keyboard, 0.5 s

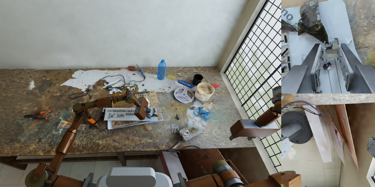R 492 720 281, -2 100 -1, 100 2 -1, 84. L 45 1008 580, 50 86 -13, -21 -3 -98, 16. Camera 1053, -1 78 63, 100 2 0

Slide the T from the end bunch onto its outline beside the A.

L> a7 r2 w8 q2 x1
